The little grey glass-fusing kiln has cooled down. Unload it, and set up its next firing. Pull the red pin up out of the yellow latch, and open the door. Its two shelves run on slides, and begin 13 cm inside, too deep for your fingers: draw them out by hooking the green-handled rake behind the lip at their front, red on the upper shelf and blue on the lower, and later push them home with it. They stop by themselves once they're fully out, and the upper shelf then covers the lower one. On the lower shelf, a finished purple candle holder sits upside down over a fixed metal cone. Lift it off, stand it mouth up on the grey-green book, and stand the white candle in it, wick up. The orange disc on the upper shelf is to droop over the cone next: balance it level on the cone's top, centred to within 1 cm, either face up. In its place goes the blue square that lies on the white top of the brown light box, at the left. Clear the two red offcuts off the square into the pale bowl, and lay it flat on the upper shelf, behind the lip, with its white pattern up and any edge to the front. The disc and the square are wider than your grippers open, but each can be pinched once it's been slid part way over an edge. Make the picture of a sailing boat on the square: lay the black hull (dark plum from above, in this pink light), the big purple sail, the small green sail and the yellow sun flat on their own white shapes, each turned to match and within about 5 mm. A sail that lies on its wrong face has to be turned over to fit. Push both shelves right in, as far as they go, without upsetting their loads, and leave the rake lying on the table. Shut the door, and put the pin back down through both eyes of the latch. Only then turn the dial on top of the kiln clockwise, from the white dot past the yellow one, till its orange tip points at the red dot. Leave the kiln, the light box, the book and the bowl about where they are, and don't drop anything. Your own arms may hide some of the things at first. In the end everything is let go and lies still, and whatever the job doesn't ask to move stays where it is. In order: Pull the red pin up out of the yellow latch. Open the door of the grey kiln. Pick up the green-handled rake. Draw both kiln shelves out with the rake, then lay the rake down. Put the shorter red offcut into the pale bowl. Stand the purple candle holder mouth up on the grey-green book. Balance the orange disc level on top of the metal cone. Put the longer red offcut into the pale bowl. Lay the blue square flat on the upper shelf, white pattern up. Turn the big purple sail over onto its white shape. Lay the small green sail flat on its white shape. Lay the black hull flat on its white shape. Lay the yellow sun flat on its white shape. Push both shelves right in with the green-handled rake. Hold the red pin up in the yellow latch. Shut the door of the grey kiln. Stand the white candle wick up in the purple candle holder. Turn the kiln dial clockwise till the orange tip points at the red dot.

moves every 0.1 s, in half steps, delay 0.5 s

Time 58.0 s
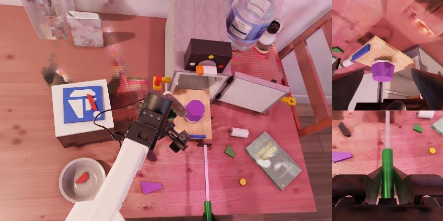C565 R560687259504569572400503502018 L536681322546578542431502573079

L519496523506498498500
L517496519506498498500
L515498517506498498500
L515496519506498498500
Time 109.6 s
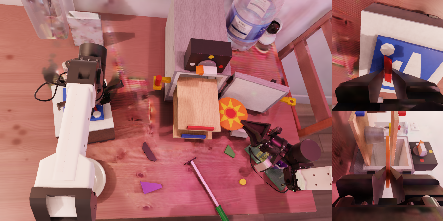C565 R590683326418498557499600501006 L477682334491597522408501460013

hold
hold
hold
hold
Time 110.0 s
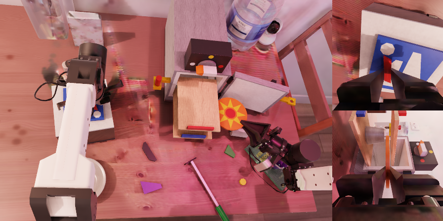C565 R590683326418499557499600500006 L477681334491597522409501459011

hold
hold
hold
L500490500
L500482500
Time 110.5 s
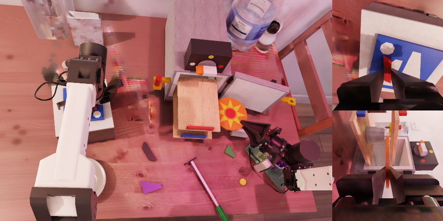C565 R590683326418499557499600500006 L477681334491597522409501459011

L500480498
L500488496
L500490498
L500488498
L500486498
L500486498
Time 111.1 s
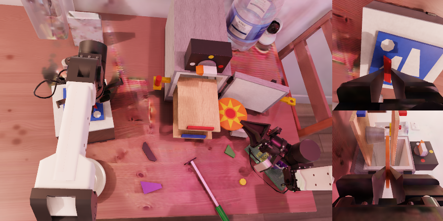C565 R590683326418499557499600500006 L477679334490597523409501459011

L500492498
hold
hold
hold
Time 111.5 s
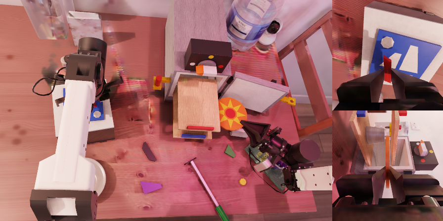C565 R590683326418499557499600500006 L477676334490597523409500459011

hold
R486500503500496500495 L502502472500510500490
R470500506500494500495 L501502444500520500490
R466502506500494498495 L502494430504528500490
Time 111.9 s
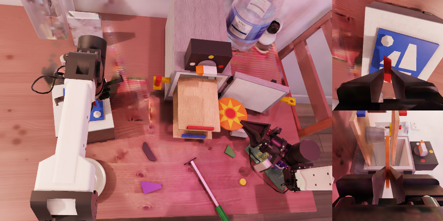C565 R590683326418499557499600500006 L477675334490597522409500459011

R470502504500494498495 L504492432506530498490
R476502507 L504498432504530498490
R476502507500496500495 L504506434504530498490
R474500507 L504510432504530498490
R476500507500494500495 L504512432504530498490
R476500507 L506520434504530498490
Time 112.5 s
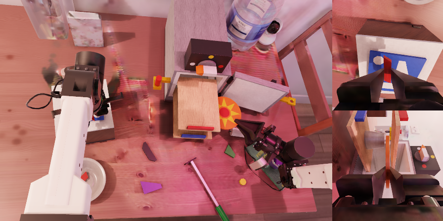C565 R585683327416499554499600501006 L477676322492597522405499470011

R476502505498494500495 L506526438504528496490
R476502505 L506530438504528496490
R486502501 L506516466504520496490
R486502503500496500495 L506518468504520498490
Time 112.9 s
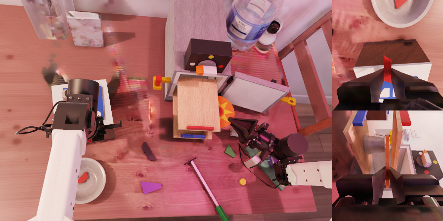C565 R580683328414499551499600501006 L478678308496597523401499487011

R482500505 L506530456504522498490
R478500505500494500495 L505536442502524498490
R472500504500494500495 L506546458504520496490
R468500506500492500495 L506556472504516496490
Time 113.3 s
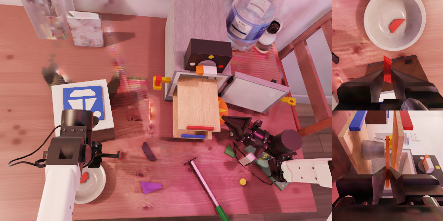C565 R575683329413499549499600501006 L478684295500597523400499503011

R465502508500492500494 L505560490504510496490
R463502508498492500495 L506558504506504496490
R480502503 L505554510506502496490
R492500502 L506550508506502496490
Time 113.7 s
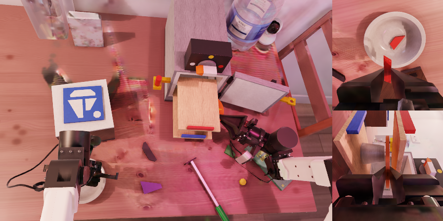C565 R571683330411499546499600501006 L478690285502598522401499515011

L504538508506502496490
L504528508506502496490
R498500500 L506512508504502496490
R498504500 L506502504
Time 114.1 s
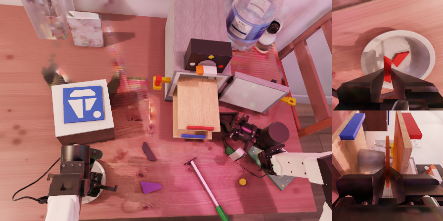C565 R565684332409499542499600500006 L478703282504598521402499520011

L506498502504500496514
L506498502504500496508
L506496502502500496505
L504496502
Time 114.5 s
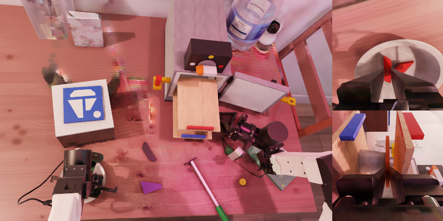C565 R565684332409500542499600500006 L478710282504597523402499520011

L504496502
L504496502
L506496502
R502500500500500500514 L506496502
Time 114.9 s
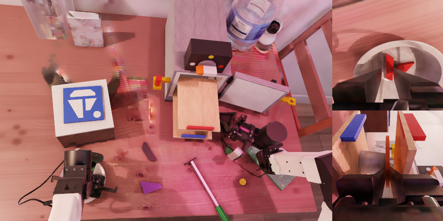C565 R564684332409499542499600501006 L478711283504597523402499520019

R500500500500500500505 L506496502
R500500498 L504496502
R500494500 L504496502
L506498502
L506498502
L504496502
